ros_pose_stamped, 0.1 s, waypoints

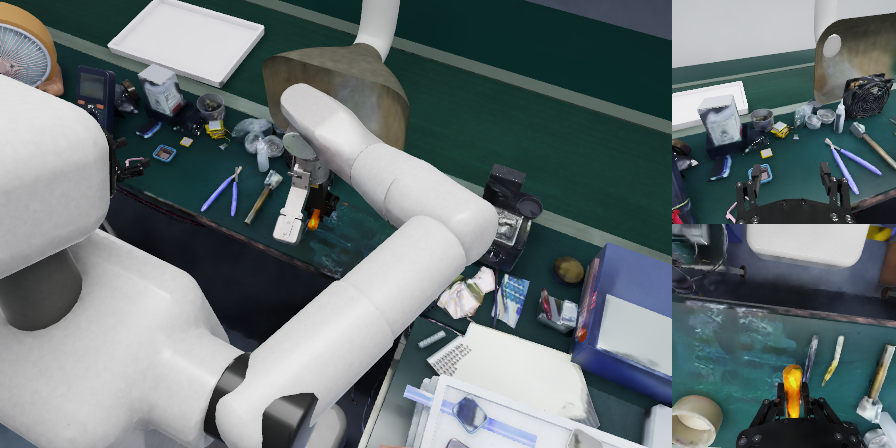R 420 -58 84, -1 0 -100, -13 99 0, 19. L 362 329 139, 93 -26 -27, -28 -96 -3, 70. Camera -62 -342 966, 46 23 -86, 43 -90 -1
right_pose: {position: {x: 0.4199, y: -0.0585, z: 0.0841}, orientation: {x: 0.063, y: -0.998, z: 0.001, w: 0.003}}
right_gripper: {position: 0.0186}
left_pose: {position: {x: 0.3616, y: 0.3285, z: 0.1387}, orientation: {x: 0.788, y: -0.122, z: 0.599, w: 0.074}}
left_gripper: {position: 0.0700}

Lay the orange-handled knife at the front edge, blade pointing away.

right_pose: {position: {x: 0.4117, y: 0.0058, z: 0.0806}, orientation: {x: 0.024, y: -1.000, z: 0.000, w: 0.000}}
right_gripper: {position: 0.0000}
